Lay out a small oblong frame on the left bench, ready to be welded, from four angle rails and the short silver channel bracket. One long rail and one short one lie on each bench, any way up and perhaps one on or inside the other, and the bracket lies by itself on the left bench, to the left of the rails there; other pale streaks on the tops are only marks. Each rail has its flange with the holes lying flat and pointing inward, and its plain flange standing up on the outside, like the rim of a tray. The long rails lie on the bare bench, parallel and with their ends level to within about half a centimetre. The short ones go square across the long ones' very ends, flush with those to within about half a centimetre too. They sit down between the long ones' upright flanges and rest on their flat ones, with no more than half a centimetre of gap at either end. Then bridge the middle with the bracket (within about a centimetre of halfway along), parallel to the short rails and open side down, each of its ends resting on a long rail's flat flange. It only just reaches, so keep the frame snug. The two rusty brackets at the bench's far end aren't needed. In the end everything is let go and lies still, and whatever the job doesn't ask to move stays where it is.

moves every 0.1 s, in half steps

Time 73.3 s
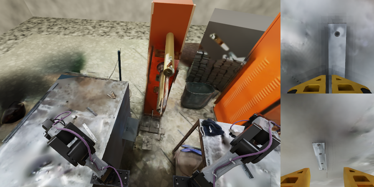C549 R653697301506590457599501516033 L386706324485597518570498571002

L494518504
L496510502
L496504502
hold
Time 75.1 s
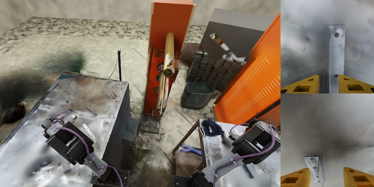C549 R655704299505591459598503518033 L385706325486597517570498571015

R487518483496502506500 L502446498
R487518483496502506500 L500446500
R487516483496502506500 L500448500
R489514487 L500454500
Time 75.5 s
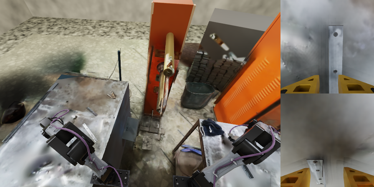C549 R653706297503591458598505517033 L385703325486597517570497571015

R495508492 L502460498
R498504498 L502464498
L500464500
L500464500
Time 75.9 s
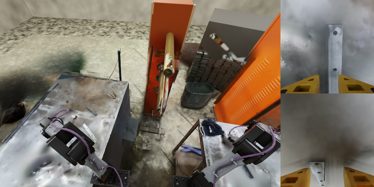C549 R653706296502591458598506517033 L385703324486598517570497571015

L500464500
R500500498500500500467 L498468500
R500500498500500500467 L498480500
R500498500500500500488 L502494500
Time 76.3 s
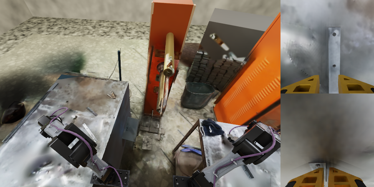C549 R653707296502591458598506517002 L385698325484597519570498571015

L504504498
L502504498
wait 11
L502504500
hold
hold
hold
hold
hold
hold
hold
hold
hold
hold
R500472500 L514500497500492496500
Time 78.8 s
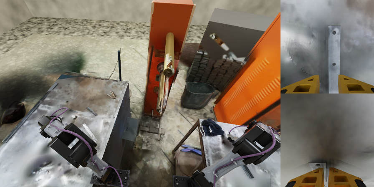C549 R653706296501591458598506517002 L385698324484597518570498571015

R500446500 L528496494500484494500
R484424503502504502499 L545492489501474492500
R466408507504508502499 L557484486503464490500
R456414503504508504499 L553474490504466494500
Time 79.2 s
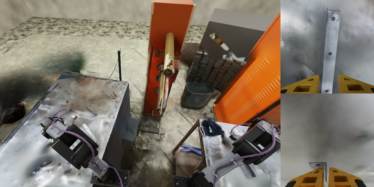C549 R652700297499591459598508515002 L390698322487598517562495579015

R435426513506514504499 L548470494504464496500
R417444520510520503499 L548476492504464494500
R398460530512524505499 L551480488501462492500
R409472523508520505499 L541484489502470494500
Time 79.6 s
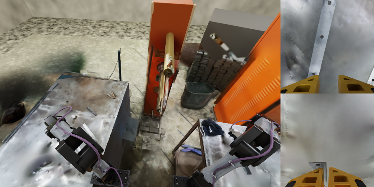C549 R643694300495593464599509508002 L396695322488598517549491587015

R407478519509522507499 L539482489502468494507
R405482519509526507499 L541482489502466494507
R391482520511528507499 L547480488502464494500
R411478517508524505499 L539482489502470496500
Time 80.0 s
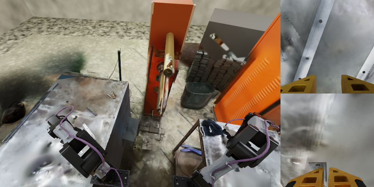C549 R632693303488594468599512499002 L402694321489598516536489593022

R411480515508524505499 L539482487500470496505
R407484511508528505499 L539484487500466494505
R390488510507530508499 L547482486500464494500
R411486511506524504499 L539484487500470496500
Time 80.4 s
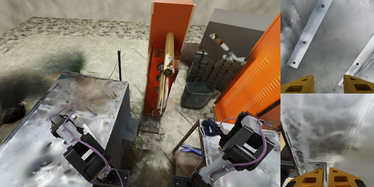C549 R619692305482594473598516489002 L407691320490598516523487597026

R413486513508526503499 L539484485500470496500
R408490509508528503499 L539486485500466494500
R394492508508530505499 L545486485500464494500
R419492510508524503499 L537488485500470494500
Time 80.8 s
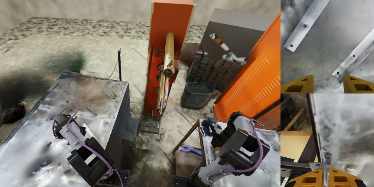C549 R607691306477594476596519480002 L412690319491598515509485599026

R421494512508526501499 L537488485500468494500
R417498510508528501499 L537488483500466494500
R398500508508530503499 L545486485500464494500
R421498510508526501499 L537488485500470496500
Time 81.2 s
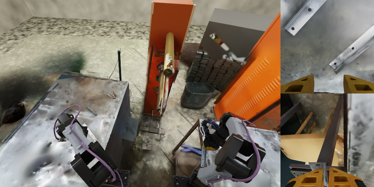C549 R594690306473594480593520471002 L417688318492598515495484599026

R423500510508528501499 L537490483500468496500
R418504508508528501499 L537492481500466494500
R402506505506530504499 L543492481500464494500
R422500506508526503499 L535492483498470494500
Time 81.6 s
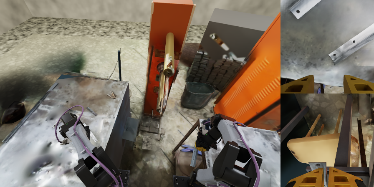C549 R582691306471594484590521463002 L421686317492598516481483597026

R424502508508528503499 L537492483498470494500
R418504506506530504499 L539494481498466494500
R402508503504530504499 L543492481500464494500
R422504506506526504499 L535494481498468496500
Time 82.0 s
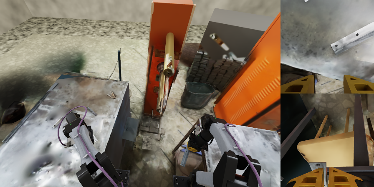C549 R570691306469594487587522455002 L426685317493599516468483593026

R424504506506530504499 L535496479498468494500
R420506506504530504499 L537500479498466494500
R404508503504530506499 L544500477497462492500
R424506504504528506499 L537498479498468494500
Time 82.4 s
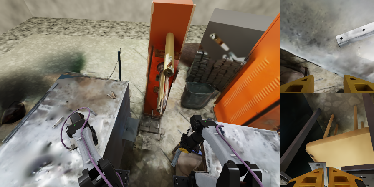C549 R559692305469594489583521448002 L431685316495599516455483588026

R424506506504530506499 L535498479498468494500
R418506508504530506499 L537502479496466494500
R404508505504528506499 L544502477497462492500
R424504508507526508499 L534502477496468494500
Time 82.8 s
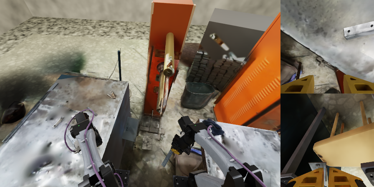C549 R547693304469594490579520442002 L437684315496599516443484581026

R425504512507530508499 L520502478496476496500
R417504512505530508499 L511502483494484498500
R400504509505528508499 L507504483494490500500
R423504510504524506499 L505504486496494502500
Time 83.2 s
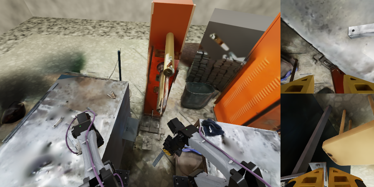C549 R535693303467594492574521436002 L438684314496599516437486577026

R423508516504526506499 L505504486496496502500
R419508520504526504499 L503502488
R403506521504524504499 L501500492
R418498524506520506499 L500500494
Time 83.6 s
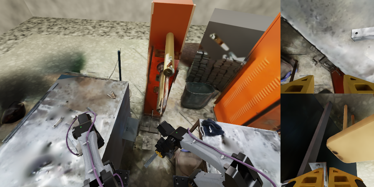C549 R525696301468594490569515430002 L439685313495599514436486576026

R412490535511522507499
R404488535511520509499
R392492532509518507499
R410492529509516509499
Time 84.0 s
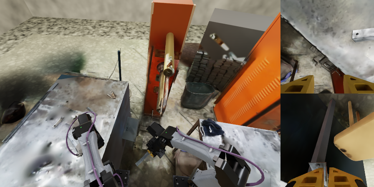C549 R513697302469595490565514426002 L439685312495599514436486576026

R410490531509516509499
R404488533509516509499
R392490532507514508499
R410490527507510510499
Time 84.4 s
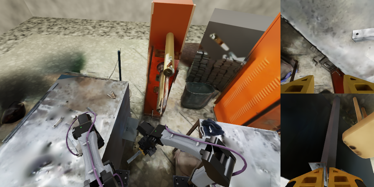C549 R502697305469595491562513423002 L439685312495599514436486576026

R412488527507510510499
R408488531507508508499
R394488532505508508499
R415492522504506506499
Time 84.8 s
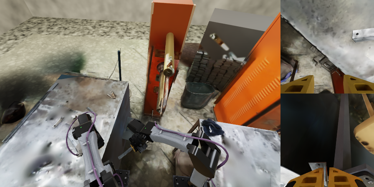C549 R489697309467594492560514421002 L439685312495599514436486576026

R423492522502504504499
R422492524
R406490531500502502499
R427494519
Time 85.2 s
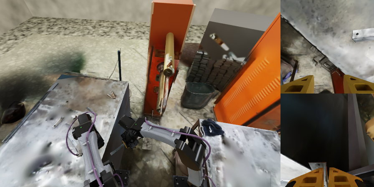C549 R477696315466594492559515421002 L439685312495599514436486576026

R433496519498498500499
R435496521
R422494528498496500499
R435496519
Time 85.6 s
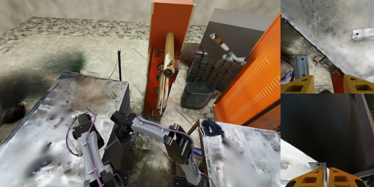C549 R466695321466594492559515421002 L439685312495599514436486576026

R447498510498494498499
R456498503496492498499
R454498503496492500499
R460500499496492500499
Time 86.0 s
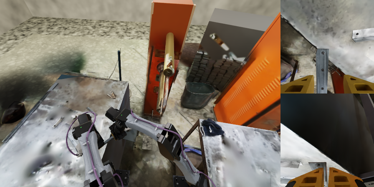C549 R460695326466594491560514421002 L439685312495599514436486576026

R467502492496492500499
R469500492496492500499
R473500490496492500499
R471500490496492502499
